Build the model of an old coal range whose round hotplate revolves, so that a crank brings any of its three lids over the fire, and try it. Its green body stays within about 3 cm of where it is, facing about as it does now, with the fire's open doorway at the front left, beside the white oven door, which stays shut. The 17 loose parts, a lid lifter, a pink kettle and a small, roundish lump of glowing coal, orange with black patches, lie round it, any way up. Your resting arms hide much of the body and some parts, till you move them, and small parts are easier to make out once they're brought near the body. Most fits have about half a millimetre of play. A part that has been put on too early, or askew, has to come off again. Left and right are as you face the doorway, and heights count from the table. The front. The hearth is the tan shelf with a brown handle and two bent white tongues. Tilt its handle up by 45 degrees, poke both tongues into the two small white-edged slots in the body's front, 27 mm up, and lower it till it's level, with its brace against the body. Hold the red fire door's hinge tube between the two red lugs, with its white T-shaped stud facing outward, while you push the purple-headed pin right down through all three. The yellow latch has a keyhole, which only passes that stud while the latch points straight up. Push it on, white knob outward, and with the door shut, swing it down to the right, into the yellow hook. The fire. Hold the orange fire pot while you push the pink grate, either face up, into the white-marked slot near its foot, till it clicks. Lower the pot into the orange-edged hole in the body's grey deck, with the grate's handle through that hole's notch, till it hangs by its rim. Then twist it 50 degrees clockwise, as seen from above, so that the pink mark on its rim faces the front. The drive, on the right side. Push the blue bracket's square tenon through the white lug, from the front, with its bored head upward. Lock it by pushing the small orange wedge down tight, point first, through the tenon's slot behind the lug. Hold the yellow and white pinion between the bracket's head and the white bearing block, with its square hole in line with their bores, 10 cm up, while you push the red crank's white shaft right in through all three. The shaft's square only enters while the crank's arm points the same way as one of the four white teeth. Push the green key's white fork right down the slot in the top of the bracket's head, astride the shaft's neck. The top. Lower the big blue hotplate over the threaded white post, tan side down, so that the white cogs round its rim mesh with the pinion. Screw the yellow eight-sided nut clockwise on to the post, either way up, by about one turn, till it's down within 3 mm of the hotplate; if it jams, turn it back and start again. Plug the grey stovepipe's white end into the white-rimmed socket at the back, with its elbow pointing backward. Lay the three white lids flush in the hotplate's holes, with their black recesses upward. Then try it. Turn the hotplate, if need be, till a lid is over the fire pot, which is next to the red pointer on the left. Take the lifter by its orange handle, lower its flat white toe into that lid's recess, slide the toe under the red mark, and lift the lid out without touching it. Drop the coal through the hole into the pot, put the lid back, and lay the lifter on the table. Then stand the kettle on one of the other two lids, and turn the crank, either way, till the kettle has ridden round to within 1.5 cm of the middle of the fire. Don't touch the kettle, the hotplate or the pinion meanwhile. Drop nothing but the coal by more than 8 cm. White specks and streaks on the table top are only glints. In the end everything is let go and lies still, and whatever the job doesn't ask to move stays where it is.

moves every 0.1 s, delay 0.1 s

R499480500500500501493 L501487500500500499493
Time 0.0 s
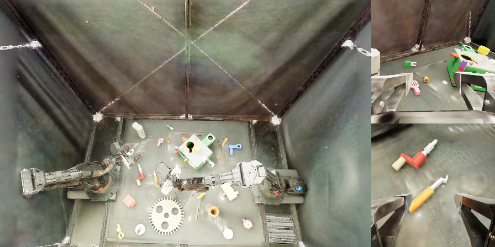C563 R462795316434567534448492415058 L439770351578520559437526574058

R497460500500500502493 L501475500501500498493
R496438500499501503495 L503464501
R494421499499501505500 L503460501
R495416499498501506500 L513464494500505500500
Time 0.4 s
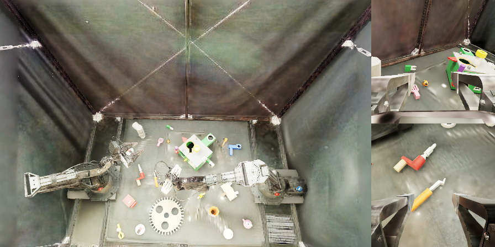C563 R463787316436569534449495414051 L438764350578519559438524574051

R496416498498501506500 L522469489501509502500
R509430496500497503500 L537470478504517505500
R521444495502493500500 L550472468506524507500
R537459492505487498500 L557475464508526510500
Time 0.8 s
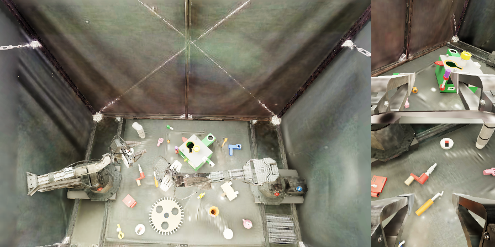C563 R465766316435569533451496413051 L446755345585522548448518583051

R551474491508484496500 L559478462510527513500
R559480489510481498500 L559484462511526515500
R563484487510479498500 L560486461512526516500
R564485487511478500500 L553489466511522514500
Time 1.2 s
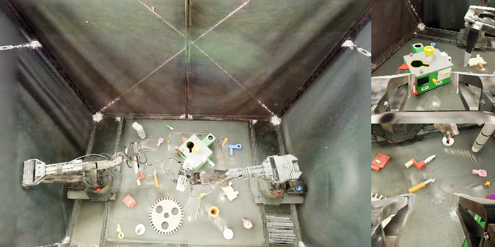C563 R483759314434570528471510405051 L466751331592534522477502597051

R541489490506486502500 L539491475511514510500
R541491488506486502500 L542493475513514511500
R550493486509482503500 L551495469519516512500
R560491484511479505500 L558499464521517513500
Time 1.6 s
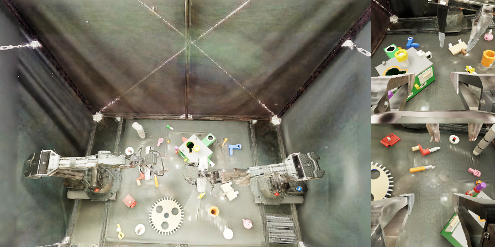C563 R501756312429567521491522403051 L482752320587549508498488599051

R554492485510481506500 L551498467520515510500
R545495486508483506500 L544496473518512508500
R525499489504490504500 L527492486510506503500
R509501493500496502500 L514489494504502499500
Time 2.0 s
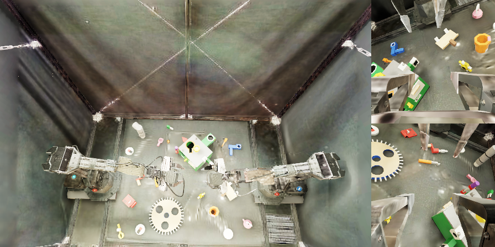C563 R520753308421560513511535407051 L497756309579561505519468593051

R501503494 L506486501501500497500
R499503495 L505485501500499496500
R498502495 L504485501499499496500
R498502496 L504486500499499497500
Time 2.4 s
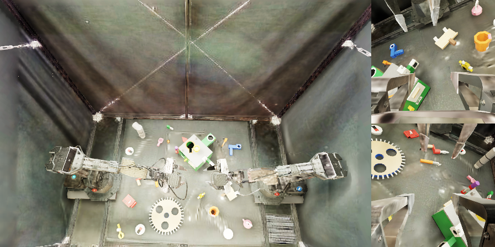C563 R522753308420559512512536407051 L499756308579561506520465591051

R498502496 L503488500
R498502498 L501491501
R499502498 L500493500
L500495500
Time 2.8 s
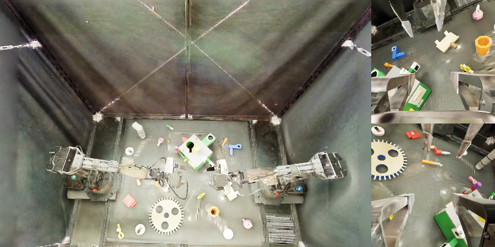C563 R521753307420559511513535407051 L500754308580560506519466592051

L499497501
L500499500
hold
hold
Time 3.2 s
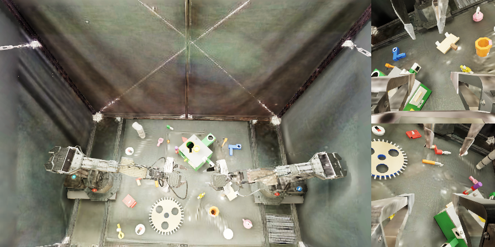C563 R521754306420559511513535407051 L500753308580560506519466592051

hold
R516490500498503497500 L482495500499498503500
R532481501496506494500 L465491501498496506500
R550473500494508489500 L446490501496494511500
R561472500492508486500 L435493499495493515500
R567473499490508482500 L432492499494493517500
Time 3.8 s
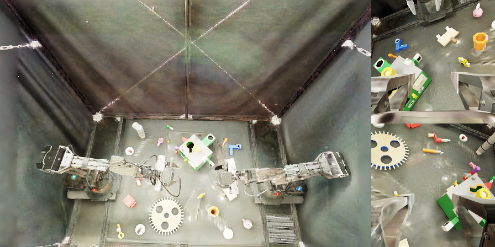C563 R534749307428568514509528405051 L488747309576565508516470594051

R568474499489508480500 L432489499493493516500
R568475498488508477500 L432491500492494516500
R569476500488509476500 L432491500492494517500
R561481501489509476500 L433490500492495517500
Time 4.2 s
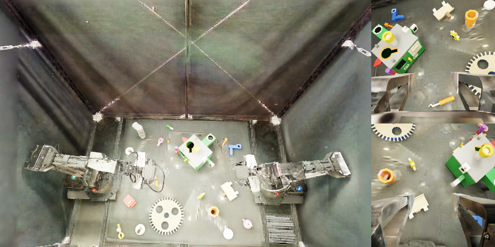C563 R558740306449586509504513401051 L463741309562578508512481597051

R553485501490508477500 L433490501493495518500
R531491500493505485500 L434490501493494518500
R513496500497502493500 L434490502493494518500
R502499499 L442494501493494518500
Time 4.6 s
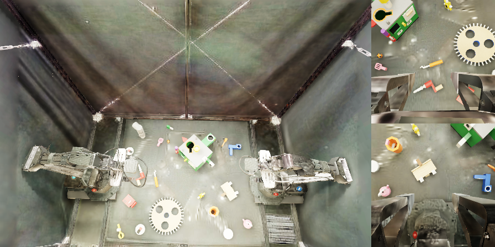C563 R574735306470595503496502400051 L438736309546589503509492599051

L451497501494494518500
L473501500497497513500
L490503501499498508500
L499504501499499504500
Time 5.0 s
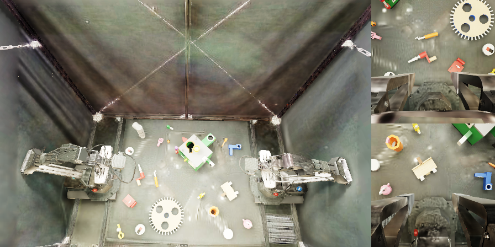C563 R574735306471596503496502400051 L423733309533594500504499600051

L502505501500499503500
L503505501500499503500
L503505500500500503500
L503505500500500503500
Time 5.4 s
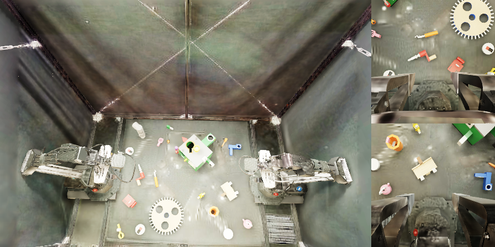C563 R574735306472596503496502400051 L422733310532595500503499600051

L502504500
L501503500
hold
hold
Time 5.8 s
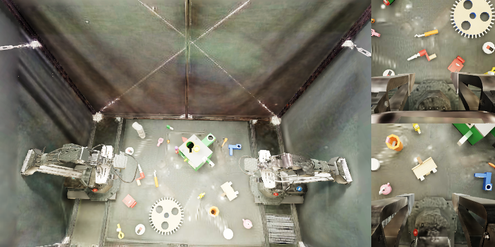C563 R574735306472596503496502400051 L423734309530595500503499600051

hold
R493502505498510498500 L512514501500500502500
R486505509496519496500 L525527501500499503500
R480508515494531494500 L533531502500499501500
R478510517493537493500 L534528502500499499500
R476511519493539493500 L522517502
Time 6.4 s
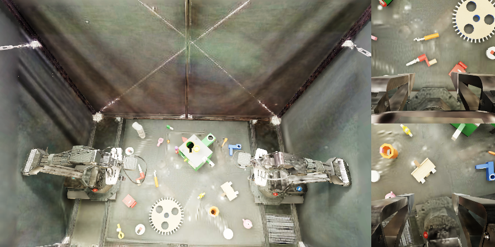C563 R569737309478598504471498404051 L432742310528596500502499600051

R476511520494539494500 L509507501
R475511520494540494500 L502501501
R475511520495540495500
R475511521496540496500
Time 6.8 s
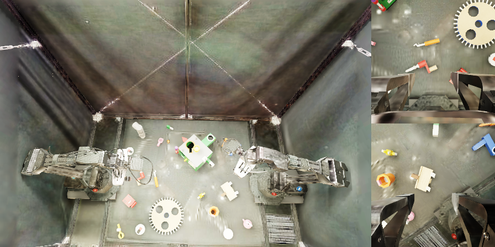C563 R560742315490599504429495430051 L436745310529596500502499600051

R475511522496540496500
R475511523497541496500
R475511523497541497500
R474511522498540498500
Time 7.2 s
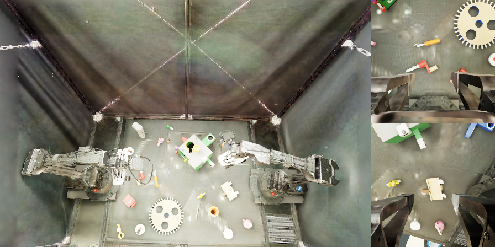C563 R551747322498600502404498474051 L436745310529596500502499600051

R474511523499540498500
R474510523500540498500
R474511524500541498500
R474511524501541499500
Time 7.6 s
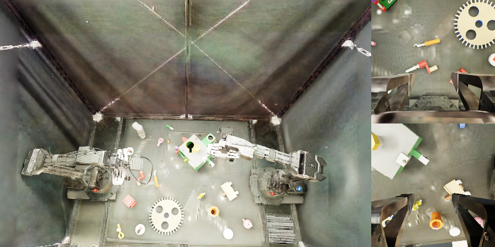C563 R541752329503600499403503524051 L436745310529596500502499600051

R474510525501541500500
R474509525501540500500
R474509525502540500500
R474509525502541501500
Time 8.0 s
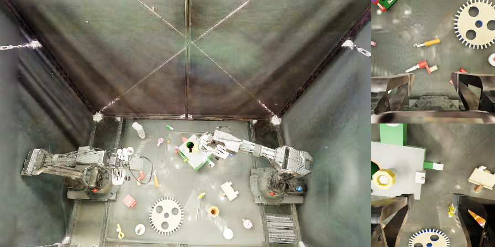C563 R531758337504600498427505568051 L436745310529596500502499600051

R474508525502540502500
R474507526502540502500
R474507526502541502500
R478505522502536503500
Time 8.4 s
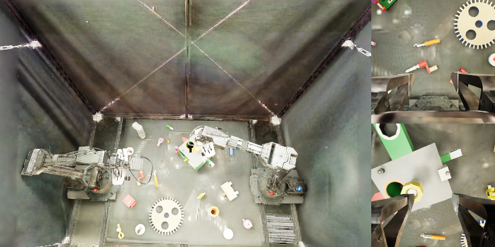C563 R520764345503600498470503595051 L436745310529596500502499600051

R482501519503531503500
R490495513502519503500
R498492508502509502500
R502491505501504502500
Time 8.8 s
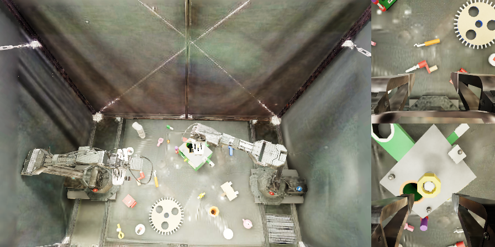C563 R514767350502600498501502600051 L436745310529596500502499600051

R503490504501502502500
R503490504
R504491504
R503491503
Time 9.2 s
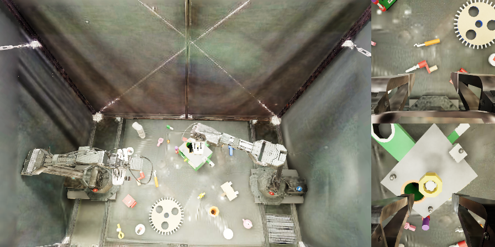C563 R514767350501600498502502600051 L436745310529596500502499600051

R503491502
R502493501
R501495500
R501498500
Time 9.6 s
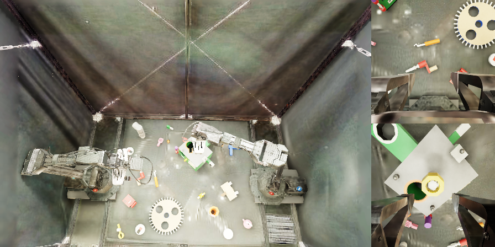C563 R514765351500600499503501600051 L436745310529596500502499600051

hold
hold
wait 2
R501512499500500499500
R502522499499500498500
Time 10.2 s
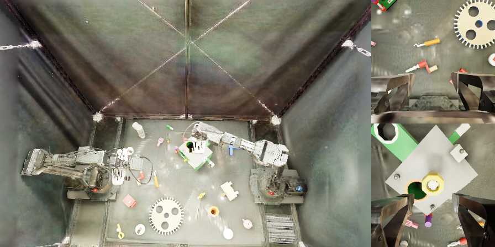C563 R514765351500600499503501600051 L436745310529596500502499600051

R502529500
R502532499
R500525500500501499500
R499518499
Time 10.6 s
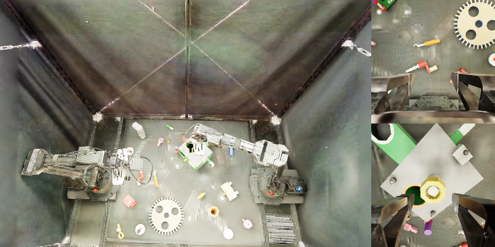C563 R515771351499600500503500600051 L436745310529596500502499600051

R500513500
R501511499
R502511499
R501511498
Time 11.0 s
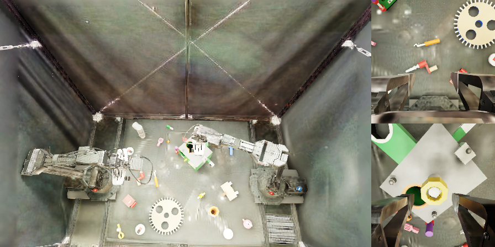C563 R514772351498600501504499600051 L436745310529596500502499600051

R502511498
R501508499
R500504500
R500502499
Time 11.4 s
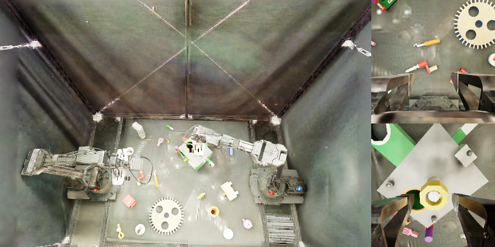C563 R515774351500600500504500600051 L436745310529596500502499600051

hold
R500501499500499501460
R500500500500500501460
R500499500500500500464
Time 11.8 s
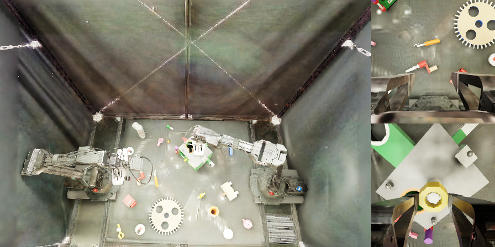C563 R515775351500600500504500600036 L436745310529596500502499600051

R500499500500500500465
R500499501500500501465
R500499501500500501465
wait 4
R500498500500484500490
R501496500500468501490
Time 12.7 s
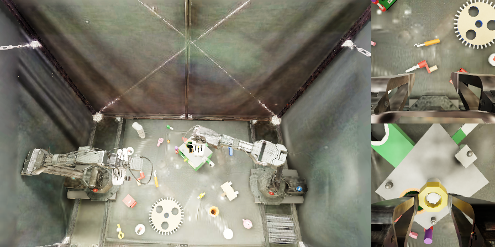C563 R515775351500600500501500600036 L436745310529596500502499600051

R500497501501453500490
R498497502501445500490
R498498501501441500490
R498499501501441500490
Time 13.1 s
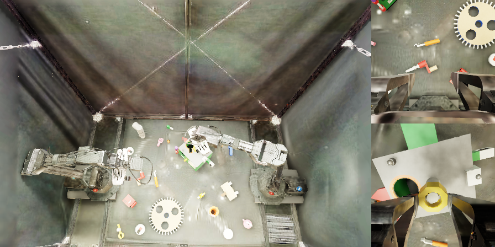C563 R514775351500600500443500582036 L436745310529596500502499600051

R498499501501441500490
R498499502501441499490
R497499501501440499490
R497498501501441499490
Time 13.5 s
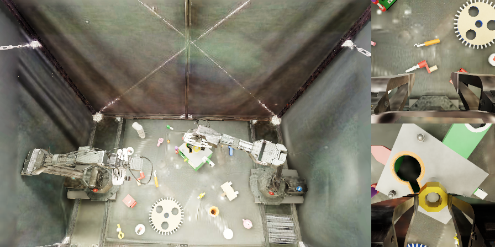C563 R514774351500600500402500518036 L436745310529596500502499600051

R498498502501441500490
R497498502501440500490
R497497502501441500490
R497496501501441500490
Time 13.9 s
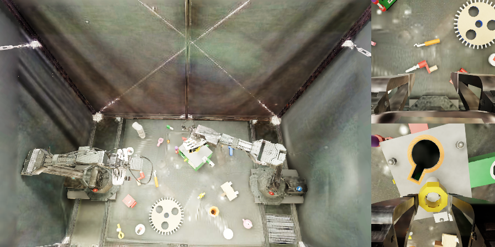C563 R514774351500600501418500443036 L436745310529596500502499600051

R498495502502441501490
R497494501502440501490
R498496501501447501490
R499496500501454500490
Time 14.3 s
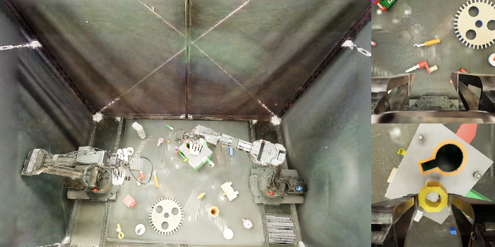C563 R514774351499600501481501402036 L436745310529596500502499600051

R499497501501474500490
R499496500501490500490
R499496501
R499496501
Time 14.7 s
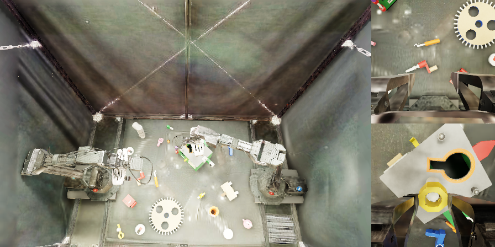C563 R514774350499600501512501401036 L436745310529596500502499600051

R499496501
R499496501
R499497500
R498497500
R499498501
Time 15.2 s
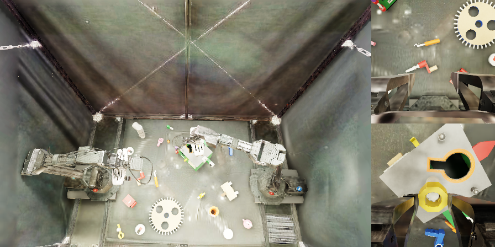C563 R514773350499600501513501401036 L436745310529596500502499600051

hold
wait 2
R500497499500488502490
R502496499501475502490
R502496499501462502490
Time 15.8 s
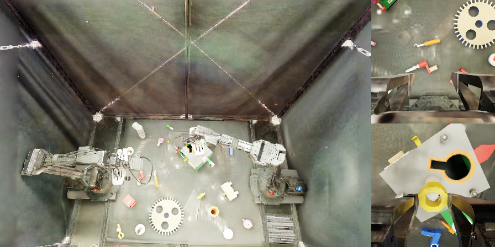C563 R514773351499600501523502403036 L436745310529596500502499600051

R502496499501455502490
R501499499501452501490
R500500499500451500490
R501501499500450500490
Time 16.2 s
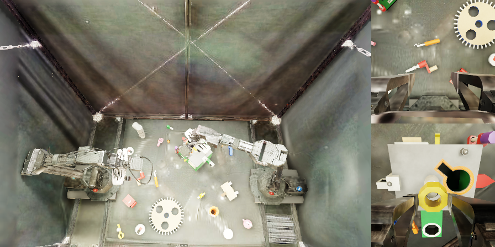C563 R514772351497600502574503432036 L436745310529596500502499600051

R500500499500450500490
R501501499500457500490
R502501499499464500490
R502502499499480499490
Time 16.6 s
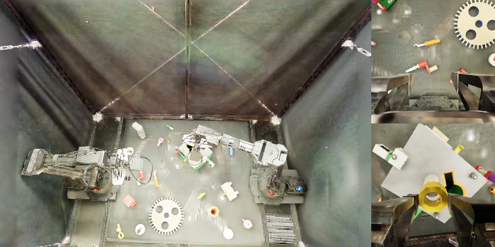C563 R514772351497600500599503488036 L436745310529596500502499600051

R502501499499493500490
R501501498
hold
R501501498
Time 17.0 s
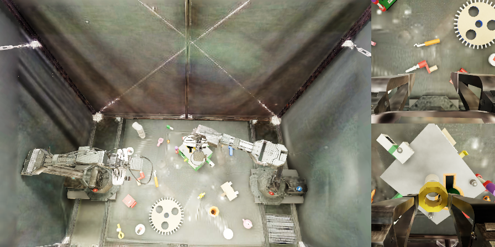C563 R515772351497600500600503500036 L436745310529596500502499600051

R501502499
R501502498
R502501499
hold
hold
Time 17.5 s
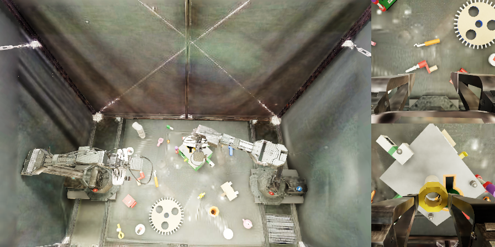C563 R515772351497600499600503500036 L436745310529596500502499600051

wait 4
R499497500
R498494501
R498489500501500501490
R497483501
R503481499
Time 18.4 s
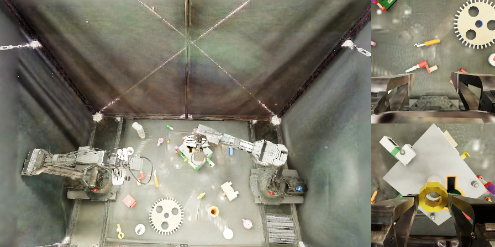C563 R515771351498600499600502500036 L436745310529596500502499600051

R509480497501501502490
R521487493501502503490
R533496490501504503490
R525501492501503502490
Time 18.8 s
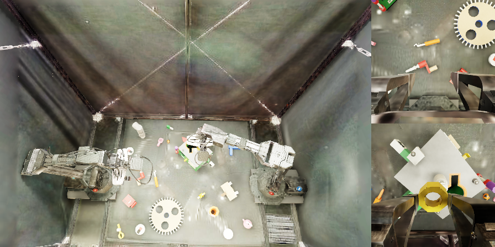C563 R520765349495600500600505499036 L436745310529596500502499600051

R525508492500504501490
R529515490500504500490
R530517490500505500490
R531519490500505500490
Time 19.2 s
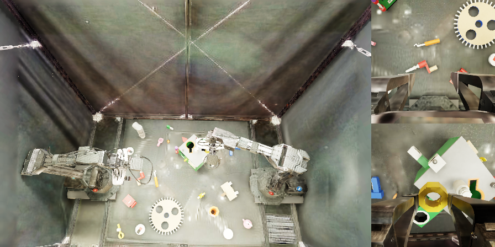C563 R531767345493600501600507496036 L436745310529596500502499600051

R533523490500505500490
R533523490500505500490
R533525490499505499490
R533527490499505499490
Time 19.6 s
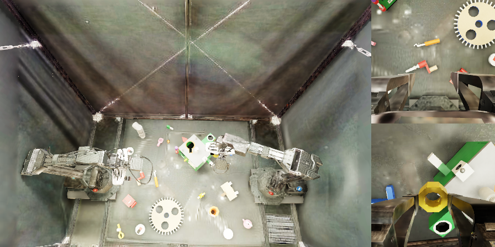C563 R542773341491600502599509491036 L436745310529596500502499600051

R533528489499506500490
R523520492499504499490
R523522492499504499490
R527526491499505498490
